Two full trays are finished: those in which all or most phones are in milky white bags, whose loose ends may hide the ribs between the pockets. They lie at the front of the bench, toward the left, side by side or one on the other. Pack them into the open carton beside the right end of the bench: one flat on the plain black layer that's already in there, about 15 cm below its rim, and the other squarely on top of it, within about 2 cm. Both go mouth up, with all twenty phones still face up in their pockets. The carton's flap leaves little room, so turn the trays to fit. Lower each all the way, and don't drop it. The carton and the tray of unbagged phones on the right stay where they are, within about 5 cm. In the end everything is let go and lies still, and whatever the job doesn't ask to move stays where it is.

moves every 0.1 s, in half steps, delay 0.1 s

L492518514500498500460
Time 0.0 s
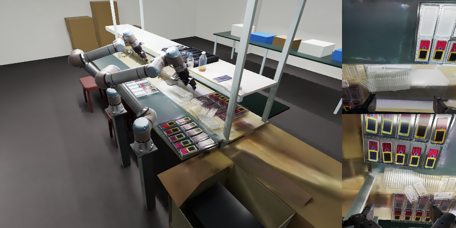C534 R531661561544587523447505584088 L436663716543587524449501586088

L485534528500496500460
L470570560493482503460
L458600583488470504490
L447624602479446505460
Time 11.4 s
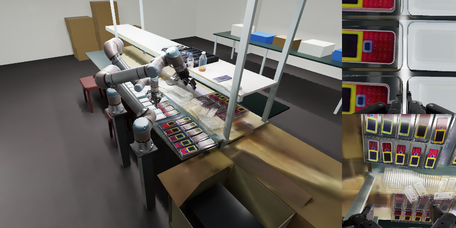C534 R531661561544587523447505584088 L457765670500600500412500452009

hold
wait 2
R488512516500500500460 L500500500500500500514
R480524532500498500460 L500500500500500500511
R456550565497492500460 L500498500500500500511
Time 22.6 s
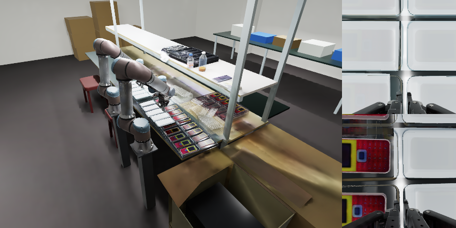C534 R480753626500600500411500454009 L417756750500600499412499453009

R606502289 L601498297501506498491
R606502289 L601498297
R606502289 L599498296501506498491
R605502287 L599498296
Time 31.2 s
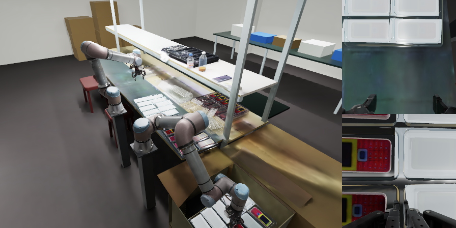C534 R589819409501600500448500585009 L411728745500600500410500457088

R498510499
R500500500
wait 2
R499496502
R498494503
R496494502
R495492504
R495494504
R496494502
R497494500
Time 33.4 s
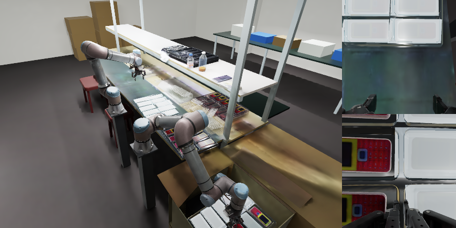C534 R588819409501600500448500585009 L411728745500600500410500457088

R502500501500500500511
R502500501500500500512
R502480501500500500505
R500462500
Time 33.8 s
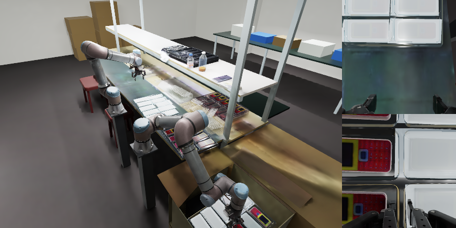C534 R588818409501600500448500585020 L411728745500600500410500457088

R500416500
R499380502
R497336508
R494306515
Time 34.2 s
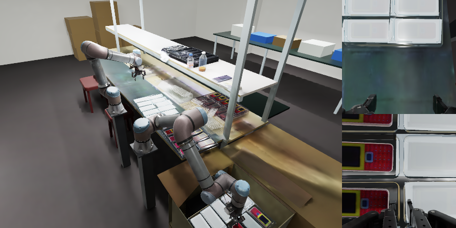C534 R588808409501600500448500585020 L411728745500600500410500457088

R487288532
R481278548
R469284574500496500500
R459290596500494500500
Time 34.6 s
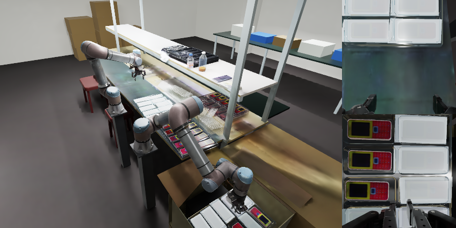C534 R587782413501600500448500585020 L411728745500600500410500457088

R446314628500488500500
R434336652500484500500
R423368676500478500500
R416396693502472501500
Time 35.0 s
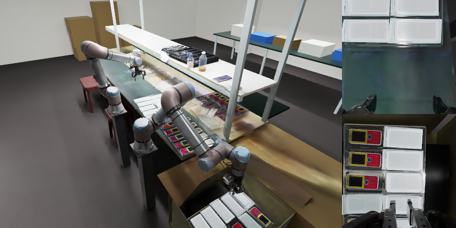C534 R581759428501600500444501583020 L411728745500600500410500457088

R411428707502466501500
R408450715502462501500
R405472720500460500500
R404486721500458500500
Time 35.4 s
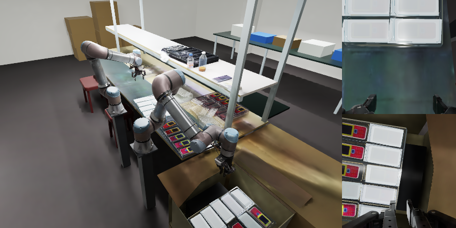C534 R570750452501600500433500574020 L411728745500600500410500457088

R403494723500456500500
R403500723500456500500
R403502723500456500500
R403502723500456500500
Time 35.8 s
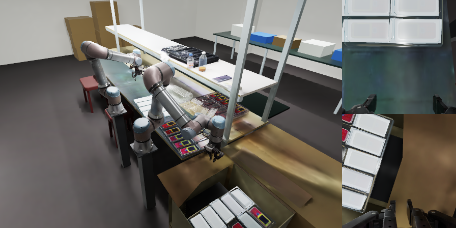C534 R559749479501600500421500561020 L411728745500600500410500457088

R403504723499456502500
R401504722499456502500
R399504721499456502500
R398504719500456500500
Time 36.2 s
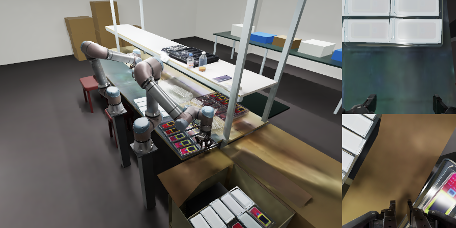C534 R548749506501600500411500546020 L411728745500600500410500457088

R396502718500454500500
R393502716500456500500
R390504716502456501500
R388504715500456503500
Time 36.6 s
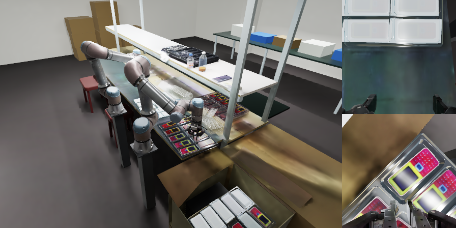C534 R536749533501600500404501528020 L411728745500600500410500457088

R385504713500456503500
R384504712499456502500
R379502711499456502500
R378502710500456500500
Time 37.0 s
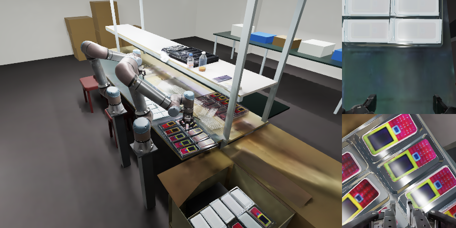C534 R523749559500600500401500510020 L411728745500600500410500457088

R374502708500456500500
R373502706500456500500
R373502706500456500500
R375502706500456500500
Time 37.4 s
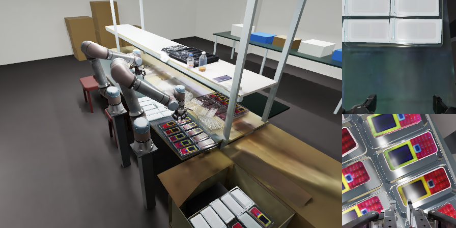C534 R508749584500600500400500492020 L411728745500600500410500457088

R373502706499456502500
R373502706499458502500
R373502706499460502500
R373502706500464500500
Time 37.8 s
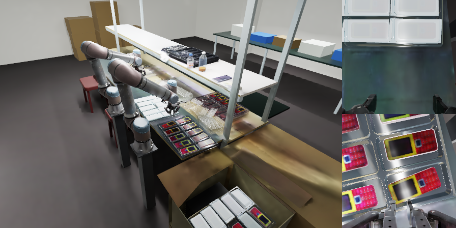C534 R494749609500600500403500474020 L411728745500600500410500457088

R371502705500468500500
R370504707500472500500
R370504707500478500500
R370506707500484500500
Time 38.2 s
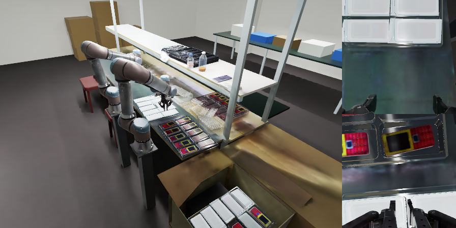C534 R479749634500600500408500462020 L411728745500600500410500457088

R371516705499490502500
R372526704499494502500
R384550683
R398572661
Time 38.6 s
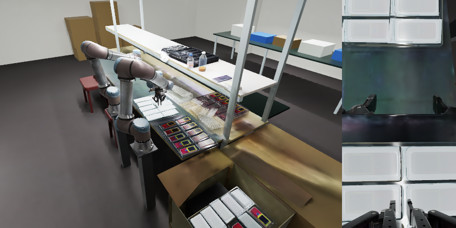C534 R465751659500600500409500458020 L411728745500600500410500457088

R424582613
R451584573
R471564541
R484544518
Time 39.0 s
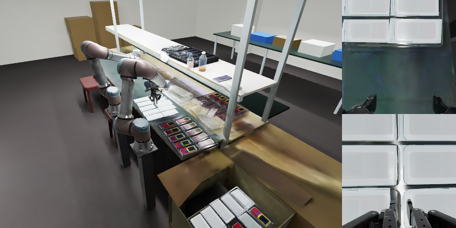C534 R456760672500600500409500458020 L411728745500600500410500457088

R491526509
R495514504
R497508500
R497504500
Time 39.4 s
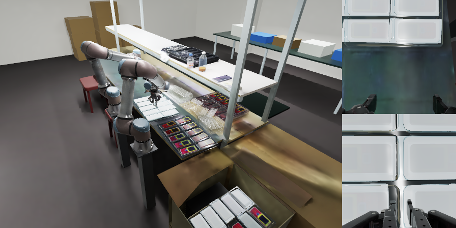C534 R455762673500600500409500457020 L411728745500600500410500457088

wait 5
R500502500
R500504500
R500506500
R500506500
R500508500
